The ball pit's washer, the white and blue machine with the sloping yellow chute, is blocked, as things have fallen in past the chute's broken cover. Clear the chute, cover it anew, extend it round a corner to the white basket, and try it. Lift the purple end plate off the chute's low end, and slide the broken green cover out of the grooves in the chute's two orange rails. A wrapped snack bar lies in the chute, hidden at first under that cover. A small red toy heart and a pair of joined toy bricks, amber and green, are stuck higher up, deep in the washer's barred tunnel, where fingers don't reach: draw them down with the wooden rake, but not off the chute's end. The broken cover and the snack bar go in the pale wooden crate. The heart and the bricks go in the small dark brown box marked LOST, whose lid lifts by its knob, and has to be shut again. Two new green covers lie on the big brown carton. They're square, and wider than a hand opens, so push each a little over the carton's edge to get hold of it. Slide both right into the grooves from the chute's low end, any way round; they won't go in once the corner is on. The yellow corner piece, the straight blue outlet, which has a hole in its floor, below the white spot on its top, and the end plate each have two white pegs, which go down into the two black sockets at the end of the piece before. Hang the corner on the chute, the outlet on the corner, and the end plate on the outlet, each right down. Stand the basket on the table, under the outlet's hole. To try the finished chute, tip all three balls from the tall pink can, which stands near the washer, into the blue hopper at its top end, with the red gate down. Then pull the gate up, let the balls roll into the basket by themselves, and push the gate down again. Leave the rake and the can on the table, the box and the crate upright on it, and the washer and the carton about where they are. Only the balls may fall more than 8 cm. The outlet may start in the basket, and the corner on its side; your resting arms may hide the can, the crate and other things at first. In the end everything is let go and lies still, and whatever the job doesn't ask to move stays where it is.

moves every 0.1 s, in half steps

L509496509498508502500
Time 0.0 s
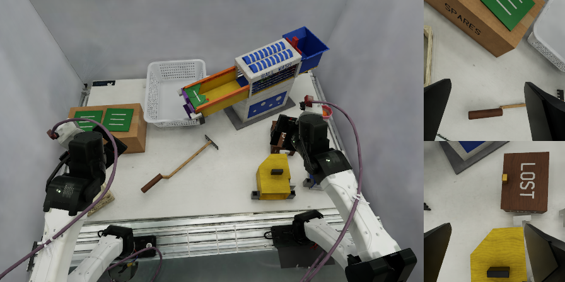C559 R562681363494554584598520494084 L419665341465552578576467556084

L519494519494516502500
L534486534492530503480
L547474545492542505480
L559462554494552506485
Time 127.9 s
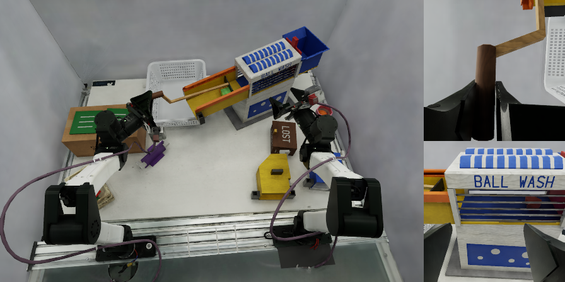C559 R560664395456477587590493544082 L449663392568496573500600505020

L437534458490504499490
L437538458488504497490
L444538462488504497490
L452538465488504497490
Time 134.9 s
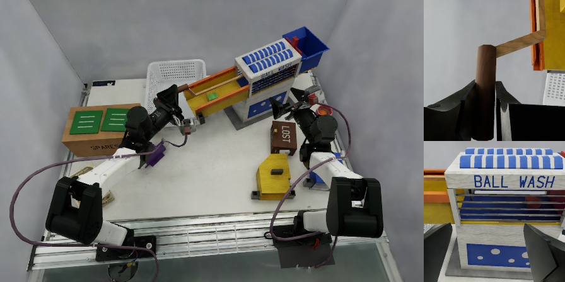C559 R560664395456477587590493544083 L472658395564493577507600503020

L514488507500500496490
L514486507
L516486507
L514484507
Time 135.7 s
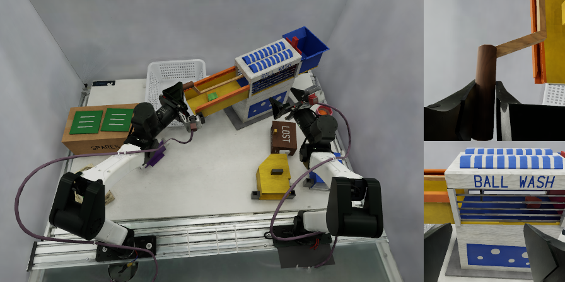C559 R560664395456477587590493544083 L476657397564494577507600502020

L515484509504500496490
L515482509504500496490
L514482507504500496490
L516482507504500496490
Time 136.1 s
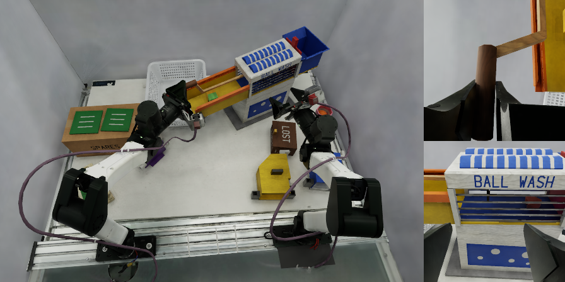C559 R560664395456477587590493544083 L479657398564494577508600502020

L516484507504500496490
L516484507504500496490
L516484507504500496490
L516484505504500496490
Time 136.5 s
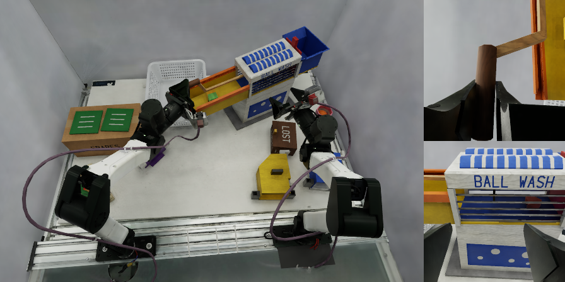C559 R560664395456477587590493544083 L481656400564494577508600502020

L516482507504498496490
L516482507504498496490
L516482507504500496490
L516482507506500496490
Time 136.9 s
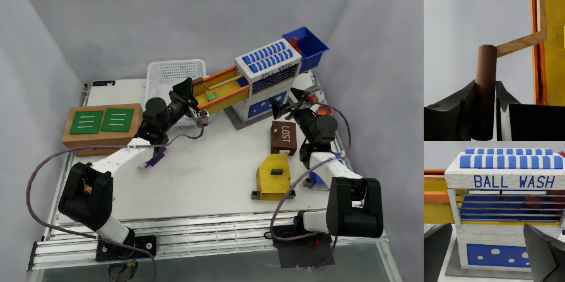C559 R560664395456477587590493544083 L484656401563494577508600501020

L516482507506500496490
L514482507506500496490
L516482507506500496490
L514482507506500496490
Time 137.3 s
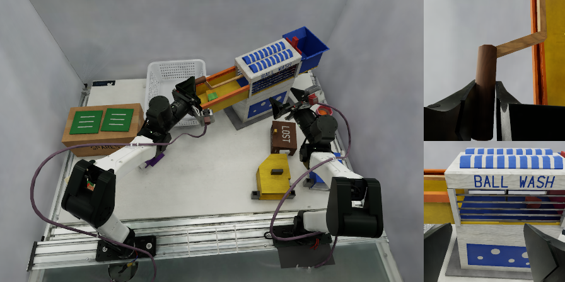C559 R560664395456477587590493544083 L487656402564494577508600502020

L516482507506500496490
L516482507506500496490
L518482507506500496490
L518482507504498496490
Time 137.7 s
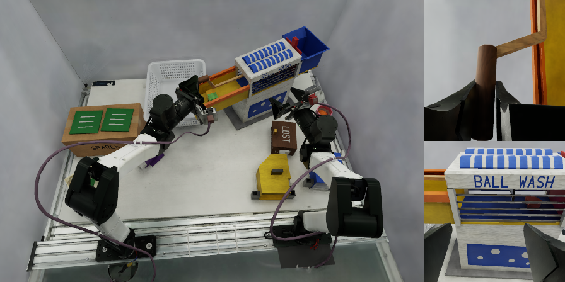C559 R560664395456477587590493544083 L489656403564494577508600502020

L518480507506498496490
L514480505506498496490
L514480505
L512480507
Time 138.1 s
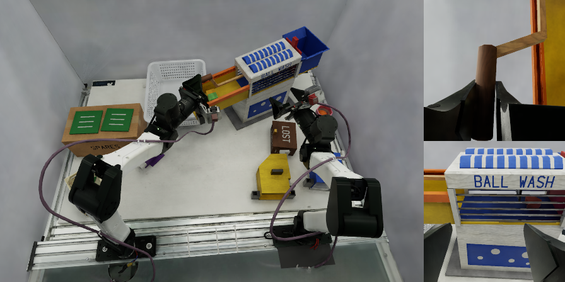C559 R560664395456477587590493544083 L492656404563494577508600502020

L516480507
L516480507
L516480507
L516480507
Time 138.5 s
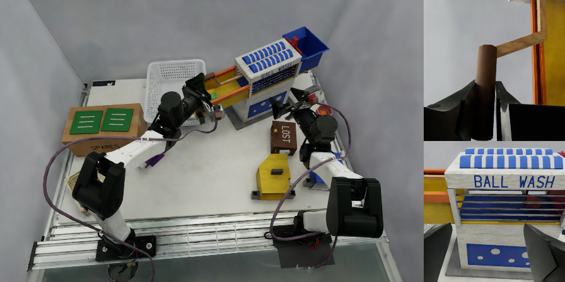C559 R560664395456477587590493544083 L494656406563493577508600502020

L516480507
L516480505
L516478505
L516478505
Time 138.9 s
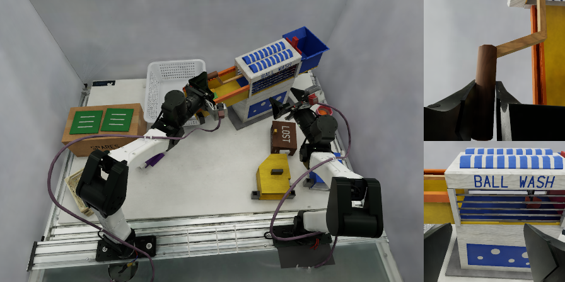C559 R560664395456477587590493544083 L497656407563493577508600502020

L516480505
L518478507506502498490
L518478507506502498490
L518478507506500498490
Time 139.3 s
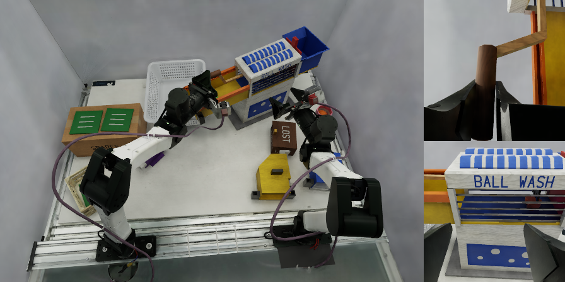C559 R560664395456477587590493544083 L499655408563494577508600501020

L518478505506500498490
L516480503506500496490
L516480503506500496490
L516480503506500496490
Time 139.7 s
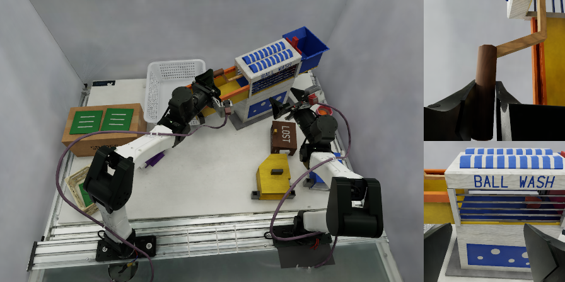C559 R560664395456477587590493544083 L502655410563494577508600501020

L518480505506500496490
L518482505506500496490
L514482505506502498490
L514484505506502498490
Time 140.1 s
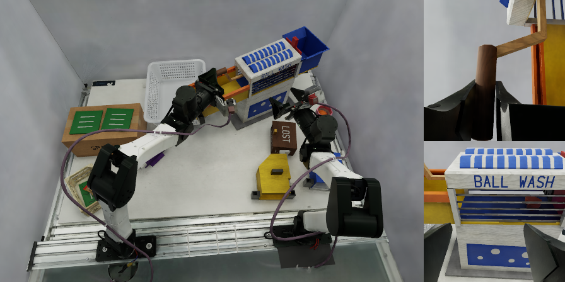C559 R560664395456477587590493544083 L504655411563493577508600502020

L514484505506500498490
L518486505506500498490
L518488505506500498490
L518488505506500498490
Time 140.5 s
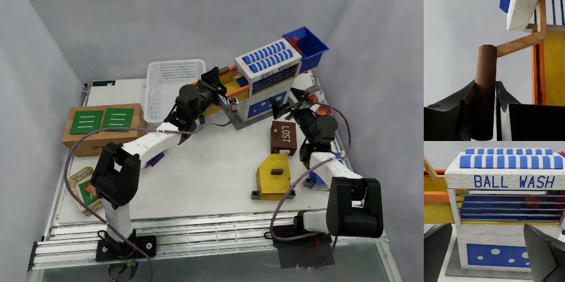C559 R560664395456477587590493544083 L507655412563493577509600502020

L516490507
L516492507
L510492503
L506492500
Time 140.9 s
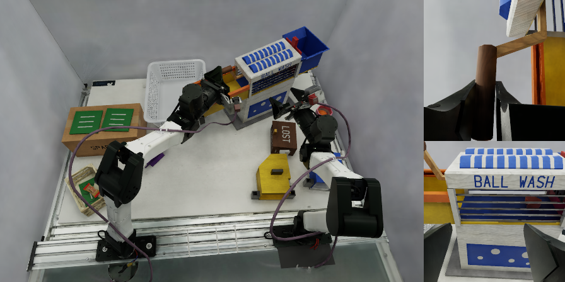C559 R560664395456477587590493544083 L509655413563493577509600502020

L500492500
L500492500
L500492500
L500492500
L500492500
L500492500
L500492500
L500492500
L500492500
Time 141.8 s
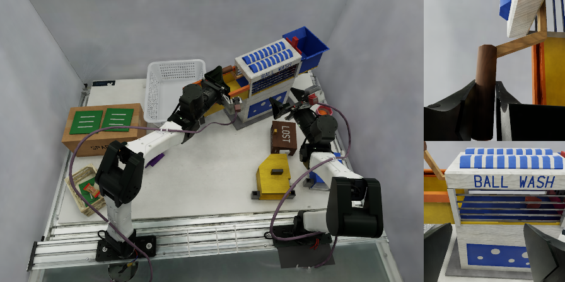C559 R560664395456477587590493544083 L509655413563492577508600503020

L498492500
L498492500
L498492500
L498494500
L498494500
L500494500
L500494500
L498494500
L498492500
L498494500
L500494498
L500494498
L498494500
L498494500
L502496498500500502490
L506500498498500506490
L510502499496500508490
L512508499493500512490
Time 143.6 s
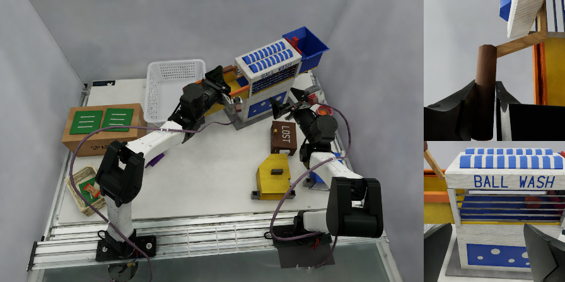C559 R560664395456477587590493544083 L510655413563493577507600504020

L514512499491502513490
L516516499491502515490
L516522497489502517490
L518528497489502517490
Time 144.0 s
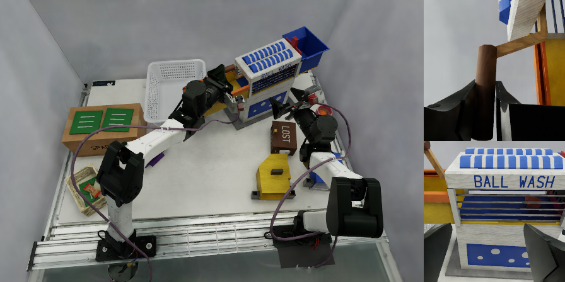C559 R560664395456477587590493544083 L511654413563497578502600503020

L516532497487502519490
L516538497485502519490
L514542497485500519490
L514546497483500519490
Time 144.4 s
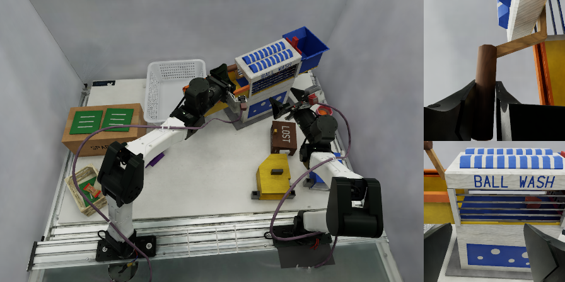C559 R560664395456477587590493544083 L513653413563500578497600502020

L510546499485502515490
L508548499485502513490
L492550494485504513490
L481550491485506513490
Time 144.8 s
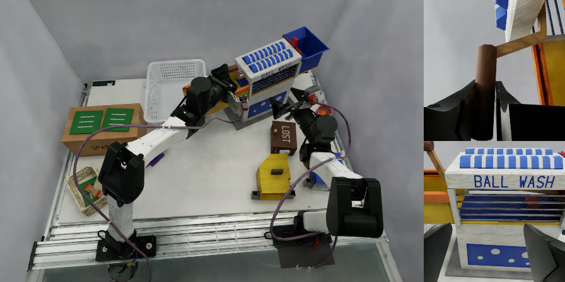C559 R560664395456477587590493544083 L514653413563502578495600501020

L471550486485506513490
L465550478485508513490
L454542473487510511490
L446528473489510509490
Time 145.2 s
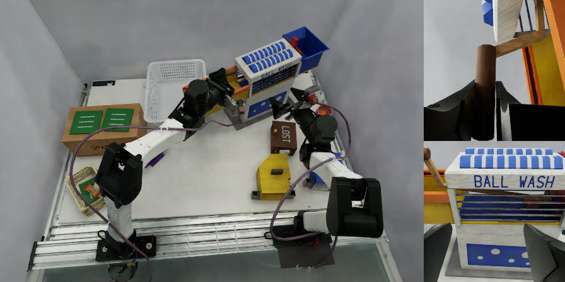C559 R560664395456477587590493544083 L511657412563505577493600499020

L436528472489510509490
L432530474492510507490
L426532473492510507490
L423532475492510507490
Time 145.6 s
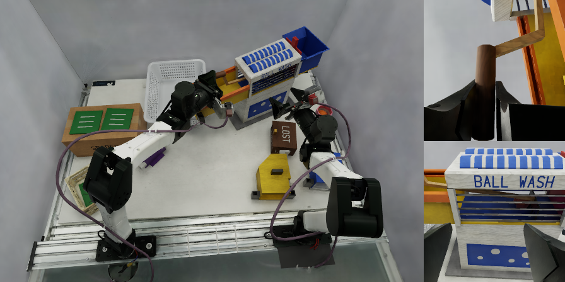C559 R560664395456477587590493544083 L502657410565506576492600499020

L423530475492510507490
L426530473492510507490
L426532471492512507490
L428532469492512505490
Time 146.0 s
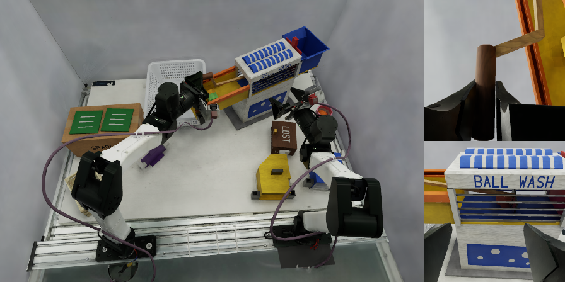C559 R560664395456477587590493544083 L491658409566506575491600499020

L428532469492512505490
L430532468492510505490
L428532469492510505490
L426532469490510505490
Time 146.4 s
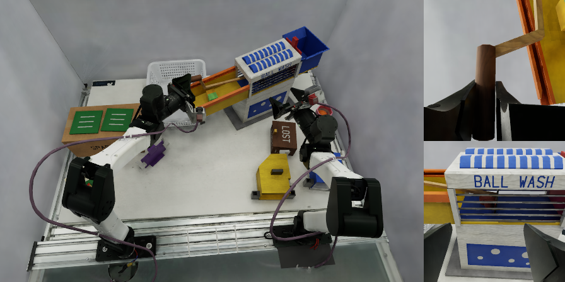C559 R560664395456477587590493544083 L481658407568506573491600500020

L426536469492510503490
L426540469492510501490
L428544469492508499490
L428544471492508499490
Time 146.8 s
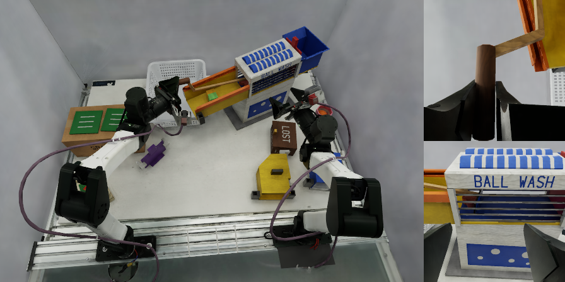C559 R560664395456477587590493544083 L471660405571505570492600501020

L428544471492508499490
L430542474492508497490
L445540475490506499490
L453538475490506497490
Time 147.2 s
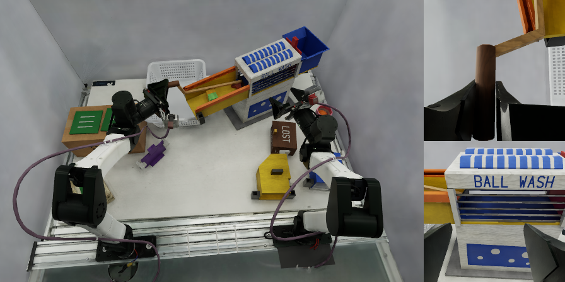C559 R560664395456477587590493544083 L462662404573503568493600503020

L457536475488504497490
L457536475488504497490
L459536475488504497490
L467534478488502497490
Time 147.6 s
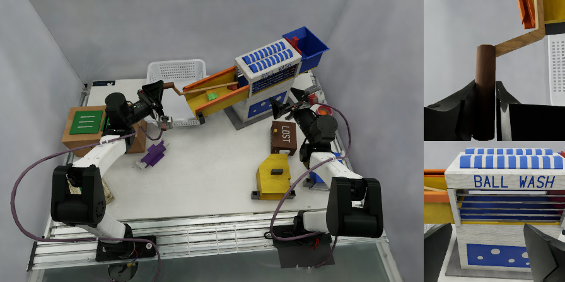C559 R560664395456477587590493544083 L458662403574502567494600504020

L471534478488502497490
L471534480486500497490
L469536480486500497490
L467536480486500497490
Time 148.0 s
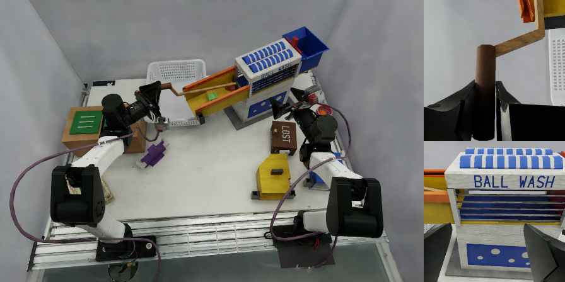C559 R560664395456477587590493544083 L456663403575501566494600505020

L469536480486500497490
L475534480486500497490
L481534483484500497490
L483534483484498497490
